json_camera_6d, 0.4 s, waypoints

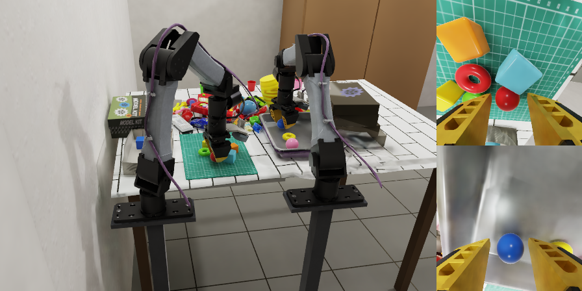R 244 -86 1367, 0 88 48, 47 42 -78, 53. L -6 28 1146, -2 89 46, 34 44 -83, 51. Camera 603, 0 -88 -48
{"right": {"position": [0.244, -0.086, 1.367], "rotation": [0.883, -0.225, 0.412, 0.469, 0.422, -0.776], "gripper": 0.053}, "left": {"position": [-0.006, 0.028, 1.146], "rotation": [0.941, -0.138, 0.308, 0.337, 0.439, -0.833], "gripper": 0.051}}

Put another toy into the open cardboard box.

{"right": {"position": [0.244, -0.086, 1.367], "rotation": [0.883, -0.225, 0.412, 0.469, 0.423, -0.775], "gripper": 0.054}, "left": {"position": [-0.005, 0.033, 1.152], "rotation": [0.939, -0.152, 0.310, 0.345, 0.448, -0.825], "gripper": 0.052}}
